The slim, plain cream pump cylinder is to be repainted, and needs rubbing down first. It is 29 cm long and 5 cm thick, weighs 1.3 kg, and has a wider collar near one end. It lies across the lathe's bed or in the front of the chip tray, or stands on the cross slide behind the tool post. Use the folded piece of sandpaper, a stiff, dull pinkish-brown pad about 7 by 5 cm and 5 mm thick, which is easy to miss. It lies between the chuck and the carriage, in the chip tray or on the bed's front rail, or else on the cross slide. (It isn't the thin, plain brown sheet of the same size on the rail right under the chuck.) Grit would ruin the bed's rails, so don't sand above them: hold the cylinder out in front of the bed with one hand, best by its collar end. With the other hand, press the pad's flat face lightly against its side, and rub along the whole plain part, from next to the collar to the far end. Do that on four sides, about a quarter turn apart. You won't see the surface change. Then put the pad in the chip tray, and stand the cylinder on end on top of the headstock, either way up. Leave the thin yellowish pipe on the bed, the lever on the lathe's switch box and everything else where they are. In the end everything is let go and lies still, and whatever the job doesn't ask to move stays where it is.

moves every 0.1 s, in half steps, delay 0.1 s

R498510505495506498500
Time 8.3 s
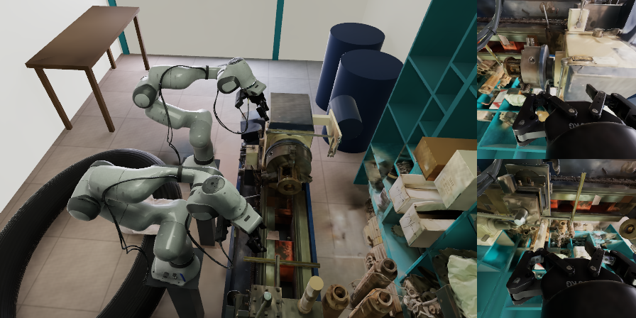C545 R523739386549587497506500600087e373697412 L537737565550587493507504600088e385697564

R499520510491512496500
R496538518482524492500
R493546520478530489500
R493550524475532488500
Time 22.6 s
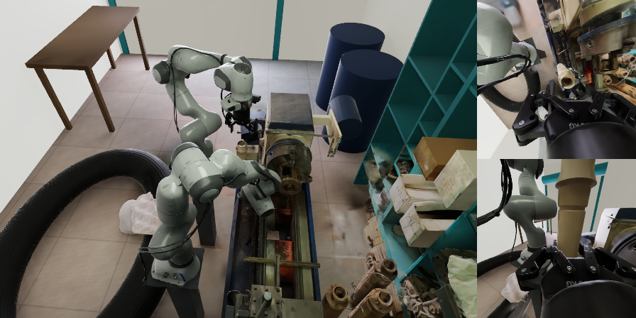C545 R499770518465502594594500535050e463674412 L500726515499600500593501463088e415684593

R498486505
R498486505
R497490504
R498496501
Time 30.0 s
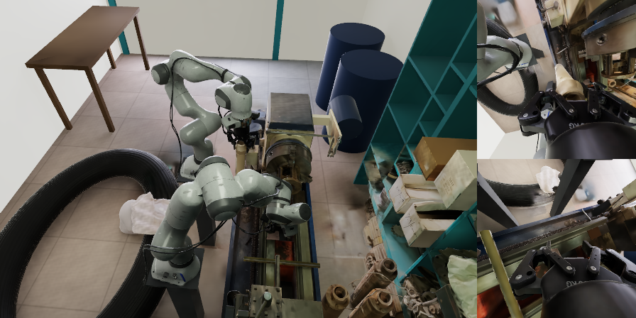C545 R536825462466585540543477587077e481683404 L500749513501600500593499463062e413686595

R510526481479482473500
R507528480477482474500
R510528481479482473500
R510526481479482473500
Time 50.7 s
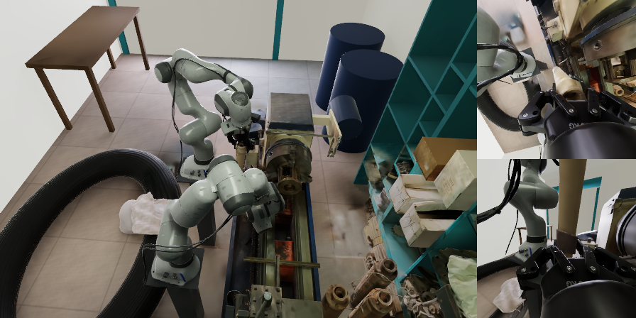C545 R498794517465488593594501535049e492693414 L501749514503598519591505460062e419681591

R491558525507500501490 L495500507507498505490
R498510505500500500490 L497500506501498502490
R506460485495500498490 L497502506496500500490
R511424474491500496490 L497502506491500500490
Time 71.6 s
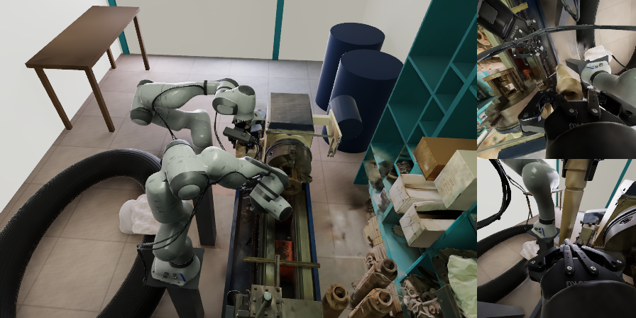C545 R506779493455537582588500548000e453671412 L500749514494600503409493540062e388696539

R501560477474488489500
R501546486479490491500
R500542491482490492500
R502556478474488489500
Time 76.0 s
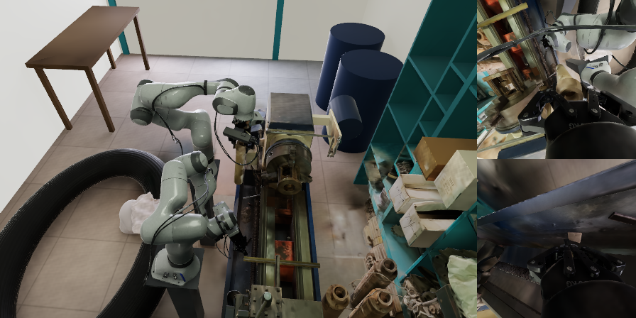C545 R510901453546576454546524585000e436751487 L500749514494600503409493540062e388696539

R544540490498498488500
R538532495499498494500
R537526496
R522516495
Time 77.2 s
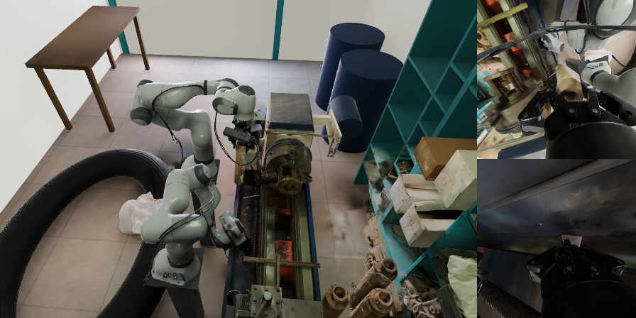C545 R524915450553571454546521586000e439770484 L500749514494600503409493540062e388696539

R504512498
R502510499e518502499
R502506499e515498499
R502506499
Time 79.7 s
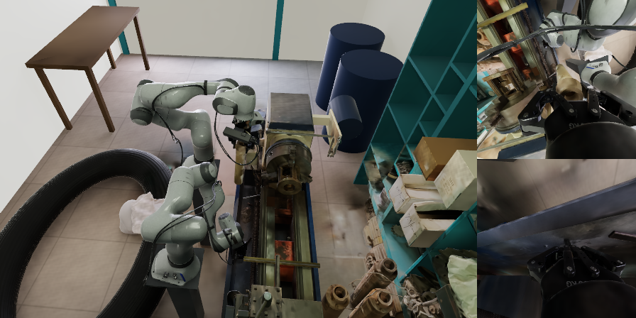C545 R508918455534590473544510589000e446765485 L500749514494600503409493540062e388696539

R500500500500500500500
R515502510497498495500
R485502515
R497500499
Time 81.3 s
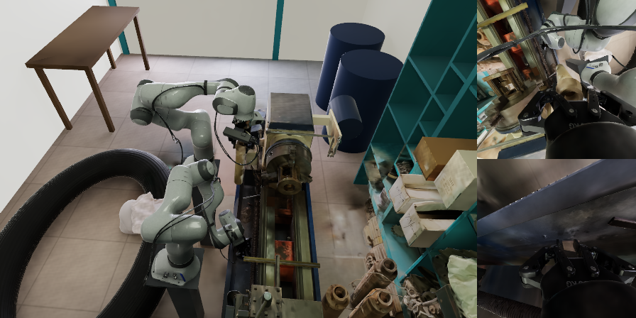C545 R515913454543584465547512587042e443763486 L500749514494600503409493540062e388696539

R543500486482506476531
R543502491485506481523
R539508497490504485514
R533516494496502493506
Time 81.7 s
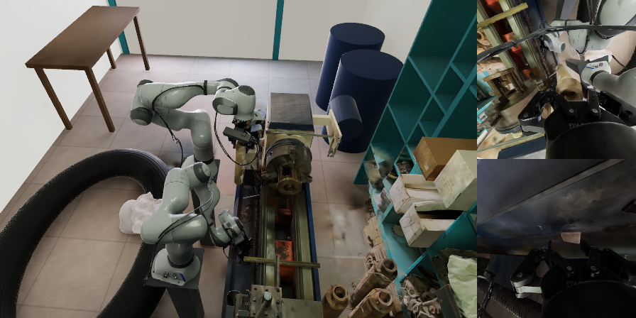C545 R523913452553571455552514584075e438768485 L500749514494600503409493540062e388696539

R528518496
R515516499
R507514501
R500512500
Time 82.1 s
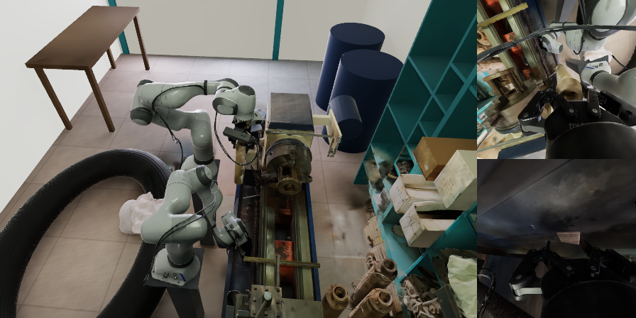C545 R528916451555570454553514584077e441772484 L500749514494600503409493540062e388696539

R499510498
R497504499500500500460
R494502501500500500460
R488502502500500500460
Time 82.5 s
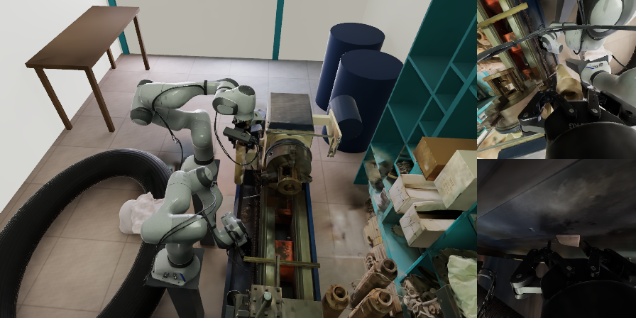C545 R528917451555570454553514584069e441773484 L500749514494600503409493540062e388696539

R481502499500502500460
R475504500499502503460
R470504500499502503460
R471504502501502502463
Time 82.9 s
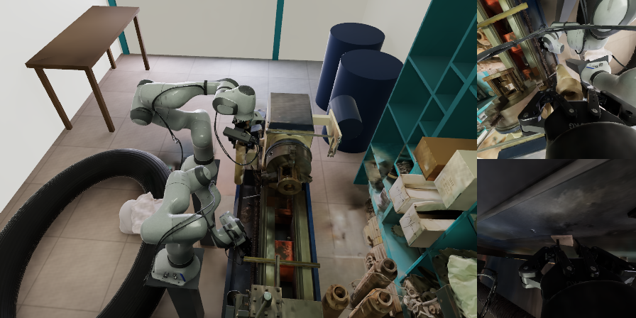C545 R525917452555570454553514584033e439773484 L500749514494600503409493540062e388696539

R473504501500502500472
R479504500500502500480
R478506498499502503490
R478508498
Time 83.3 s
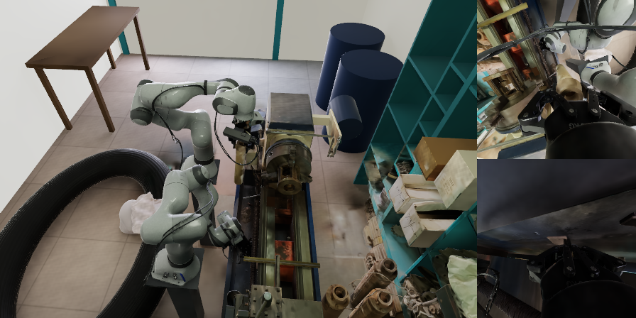C545 R522916453555569454553514584001e436772484 L500749514494600503409493540062e388696539

R478506498
R476506502
R476506502
R477506503
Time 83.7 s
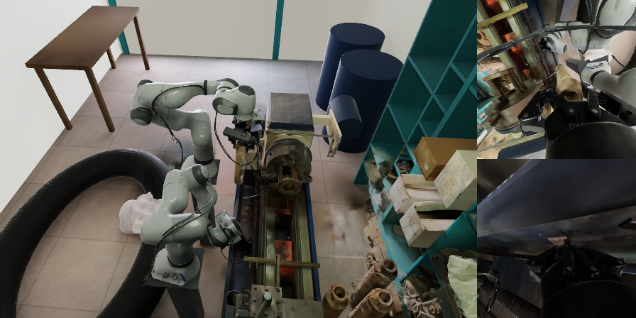C545 R519917453555569453553514584000e436771484 L500749514494600503409493540062e388696539

R483506502
R489506501
R493506499
R493506499
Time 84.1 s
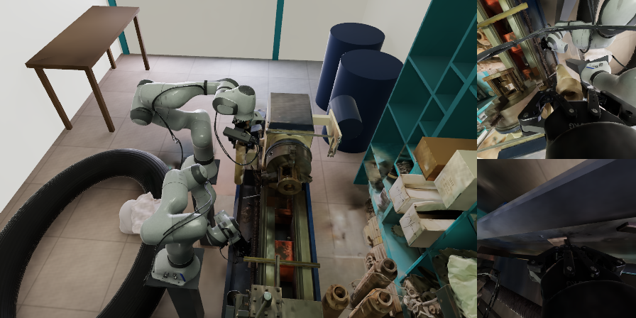C545 R518917453555569453553514584000e434770485 L500749514494600503409493540062e388696539

R493506499
R493506499
R493506499
R493506499
R493506499
R493506499
R493506499
R493506499
R493506499
R496502500
R498496501
R498484501
R497470499
R499470494505496502523
R499478489510490506523
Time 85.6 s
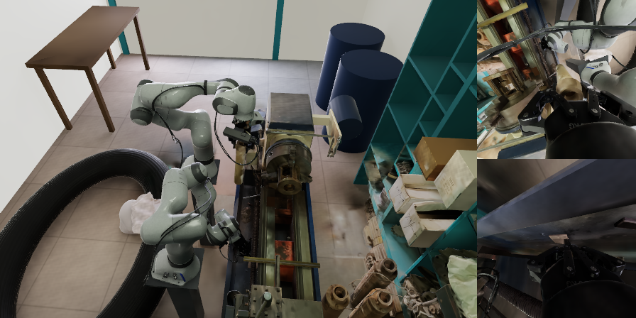C545 R517914454554571454553514584002e434768485 L500749514494600503409493540062e388696539

R501492481514488509540
R503498480515488508532
R506500485516486509540
R504500482516484509536
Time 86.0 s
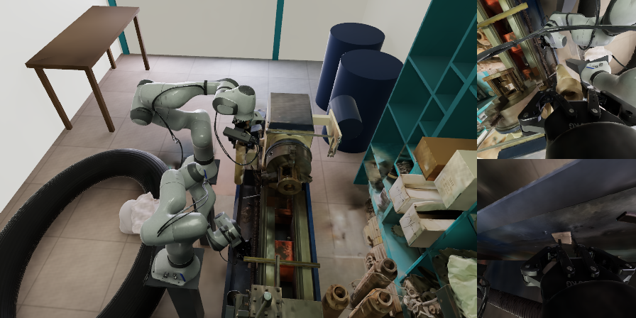C545 R516913451552578466545509589033e431770484 L500749514494600503409493540062e388696539

R504498482515486508540
R506498485515488508540
R509504491512490505533e517522493
R511508494506494503525e531508499
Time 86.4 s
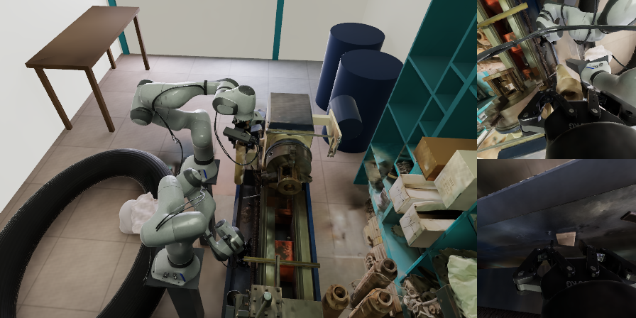C545 R517913448549585480536501593067e428779481 L500749514494600503409493540062e388696539

R510512493504498503516
R510510501501498502508
R512508501
R507512501e521500500
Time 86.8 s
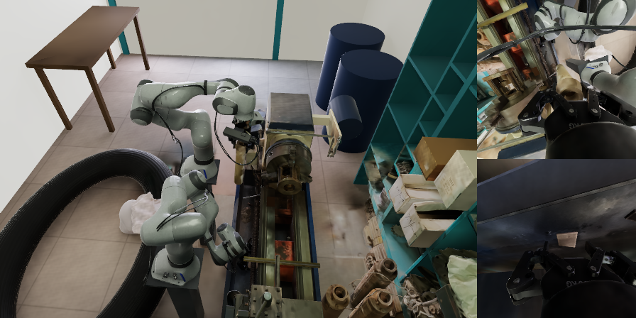C545 R518916447548586483534500594088e433781481 L500749514494600503409493540062e388696539

R507508501e524494503
R505502497
R504496500
R503496501
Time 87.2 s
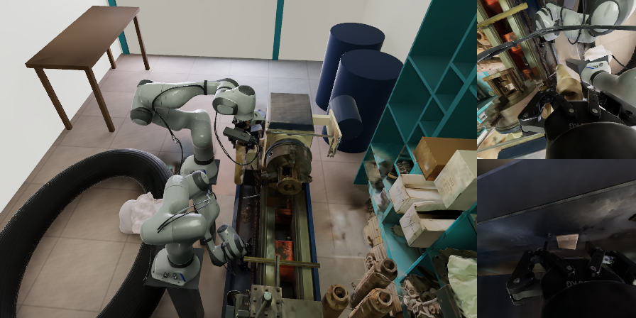C545 R519917447548586483534500594088e436781481 L500749514494600503409493540062e388696539

hold
R502496499
R502496499
hold
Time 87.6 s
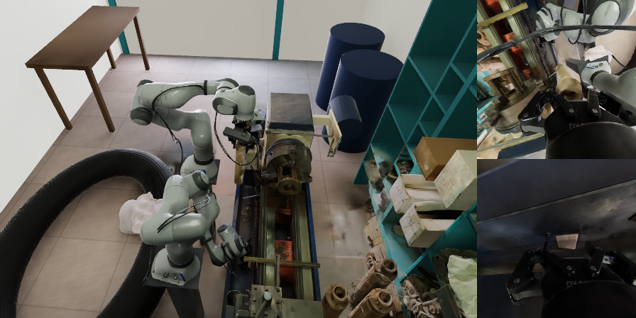C545 R519917447548586483534500594088e436781481 L500749514494600503409493540062e388696539

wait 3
R498506501
R498512501
R498514501
R500510500502500499460
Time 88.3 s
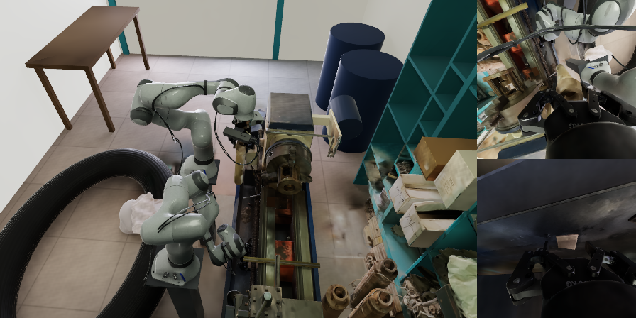C545 R519918447548586483534500594088e436781481 L500749514494600503409493540062e388696539

R500504500503500501460e512498501
R498502501501498502460e513496502
R499500498501500502460
R500500500500500500460
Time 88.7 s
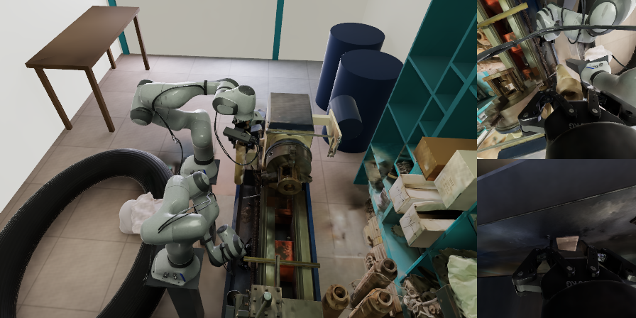C545 R519919447548586483534499594062e436781481 L500749514494600503409493540062e388696539

R498500501500500500460
R498502501500500500460
R502502499500500500460
R502502499500500500460
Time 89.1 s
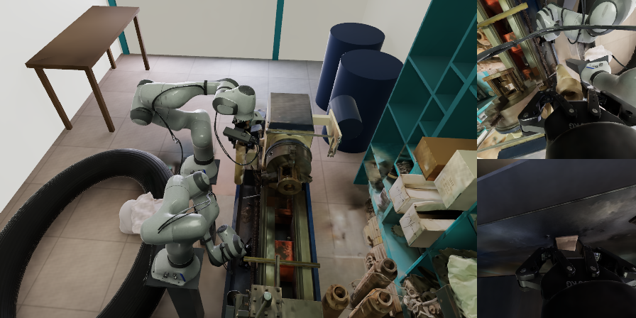C545 R518919447548586483534499594051e437781481 L500749514494600503409493540062e388696539

hold
hold
hold
hold
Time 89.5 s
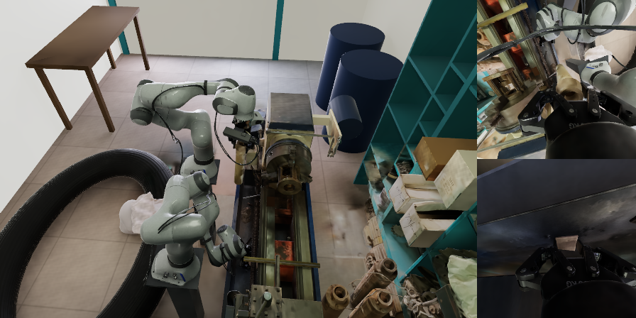C545 R519919447548586483534499594051e437781481 L500749514494600503409493540062e388696539

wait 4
R494498506502502504490
R487496509502504508490
R476496518504508512490
R469498519504510516490
R467498518504510516490e559446509
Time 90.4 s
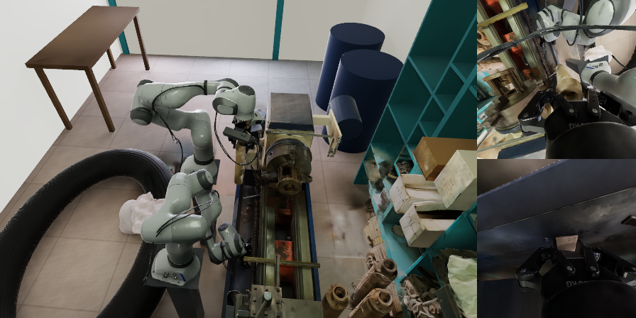C545 R516919450543589484538499593050e442776482 L500749514494600503409493540062e388696539

R466498516506510515490
R466498516506510515490
R470498512504508512490
R473498510503506510490
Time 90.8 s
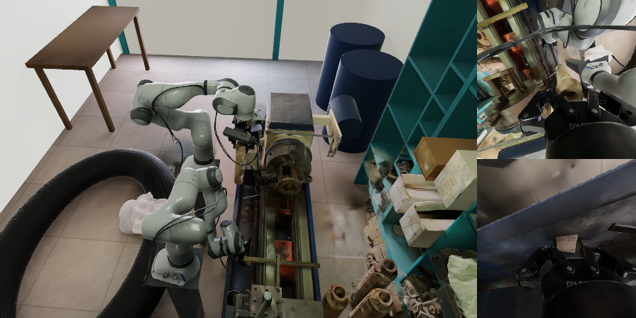C545 R510919454533593485545499589050e453768483 L500749514494600503409493540062e388696539

R477498508502504508490e532474496
R479500507502504508490e534476495
R479500507502506508490
R482500505502504508490
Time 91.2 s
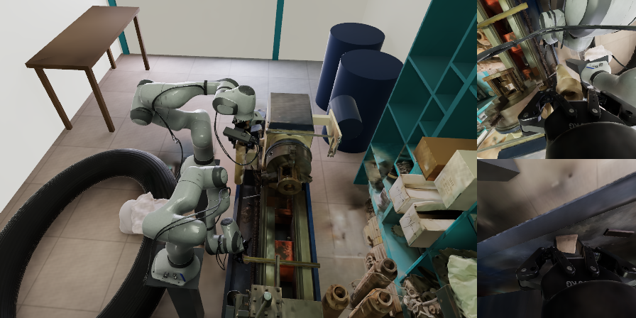C545 R507919456527595486548499588050e459763482 L500749514494600503409493540062e388696539

R481500506502502508490
R486500503501502506528
R489500501499500503528
R492500498498500501528
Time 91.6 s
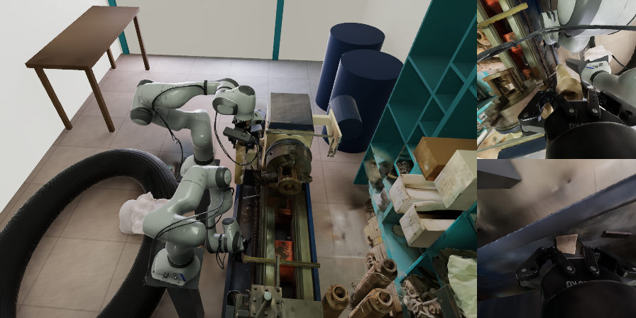C545 R505919457523596487550499587053e463761481 L500749514494600503409493540062e388696539

R495498498500500500520
R498496496500500500512
R500496496
hold
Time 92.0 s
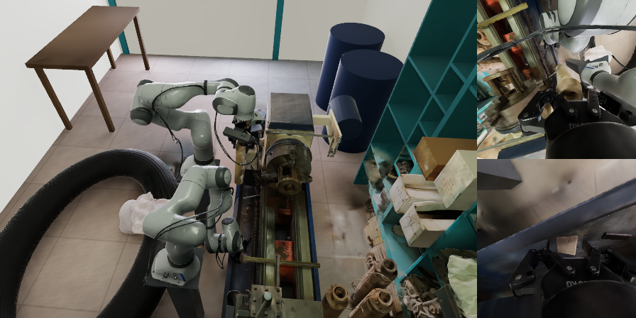C545 R504919457523596487550500587077e463761481 L500749514494600503409493540062e388696539

hold
hold
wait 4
R498500501502496504500
R499500503505492509500
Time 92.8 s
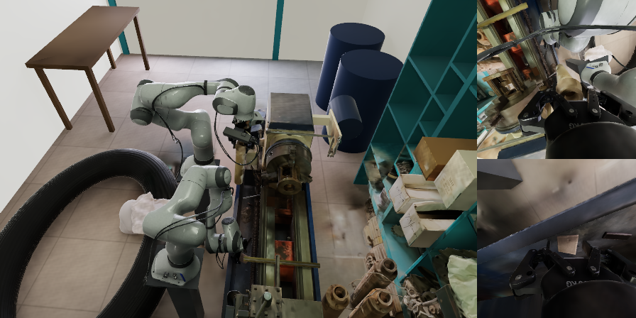C545 R504919457523597487549500587077e464761481 L500749514494600503409493540062e388696539

R500500500507492512500
R503500501508490514500
R499500503507490512500
R497502506507490512500
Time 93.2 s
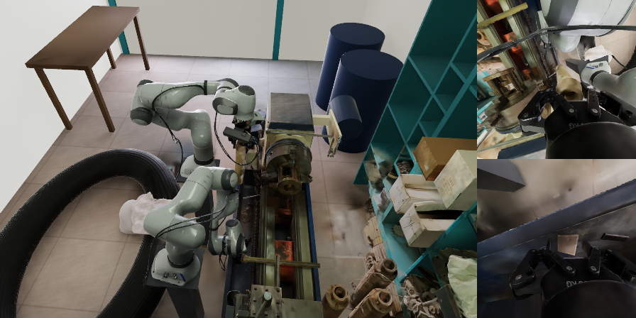C545 R504918457516598493544500590077e472759478 L500749514494600503409493540062e388696539

R496502505504494507500e535490481
hold
hold
R496500502
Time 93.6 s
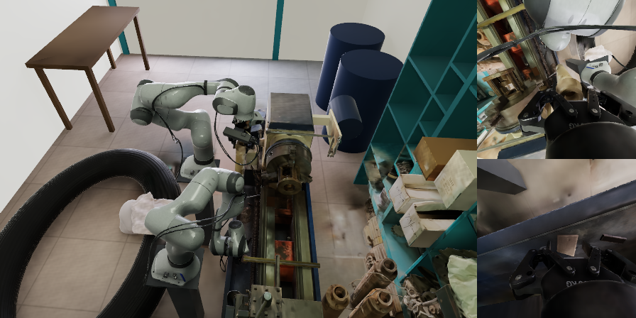C545 R504918457512599496541499591077e478758474 L500749514494600503409493540062e388696539

hold
hold
hold
hold
hold
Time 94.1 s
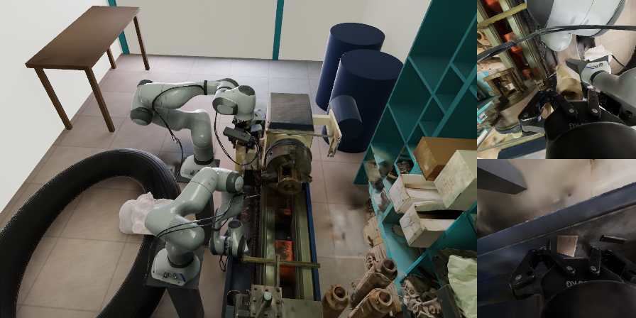C545 R504918457512599495541499591077e478758475 L500749514494600503409493540062e388696539

hold
hold
hold
R503506501499502498500
R503512501
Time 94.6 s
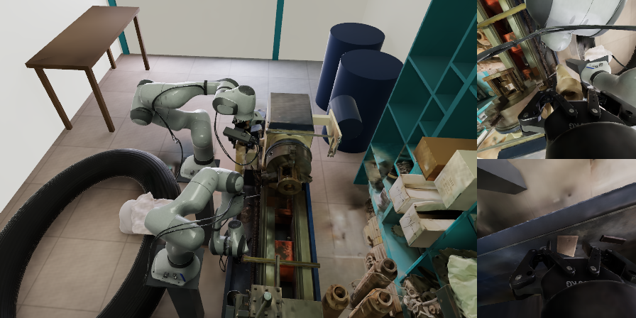C545 R504918457512599495541499591077e478758475 L500749514494600503409493540062e388696539

R503518501498504496500
R503512501499502498460
R501506502499500498460
R503500501500500500460
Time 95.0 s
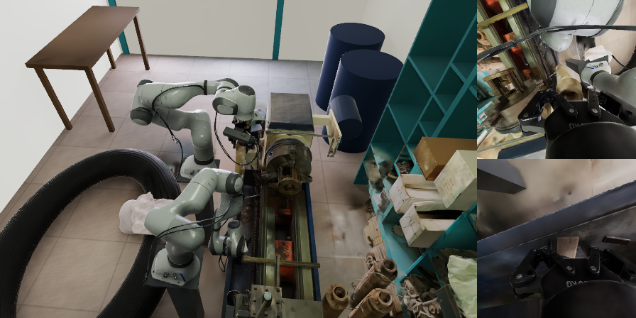C545 R504920457513599494543500590070e477760475 L500749514494600503409493540062e388696539

R503502501500500500460
R502506504500500500460
R498504501500500500460e502502499
R497504499500500500460
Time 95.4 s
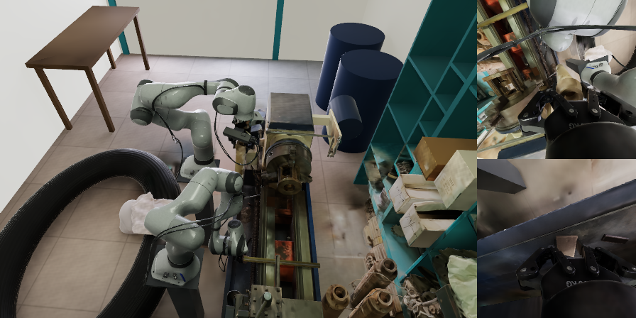C545 R504919457514599494543500590049e477759475 L500749514494600503409493540062e388696539

R497502499500500500460
hold
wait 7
R494484501
R489466501
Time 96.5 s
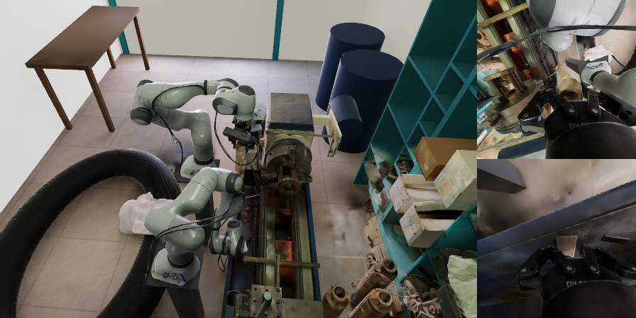C545 R504919457513599494543500590049e477758475 L500749514494600503409493540062e388696539

R488438507499502503490 L500498500501500497490
R490424510496504505490 L502498499
R489420508492504507490
R493450504496502505490
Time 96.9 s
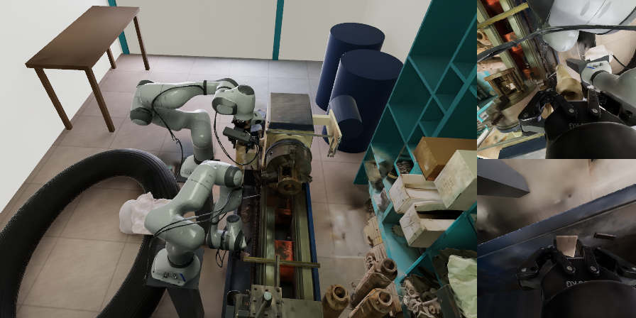C545 R501908458511599492544502590049e477747475 L500749514495600503409494540062e388697539

R493454504493504508490 L502502499501500497490
R492446507491506512490
R495420516486508517490
R499438510491504512490 L499500498
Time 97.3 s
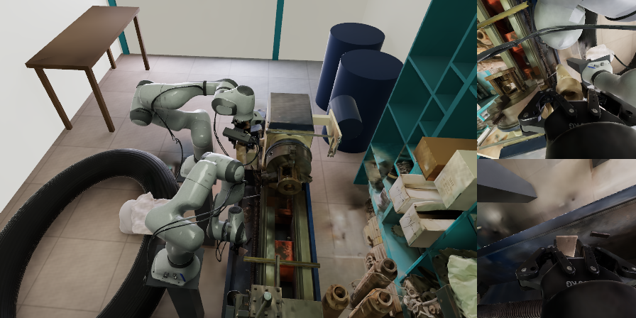C545 R499897460504599486547511587049e480732471 L500749514496600504409495540062e388697539

R491452505492504511490 L499498498501500497490
R488452507491506512490
R489424513485508515490
R502438508490506510490e496436459 L503502501
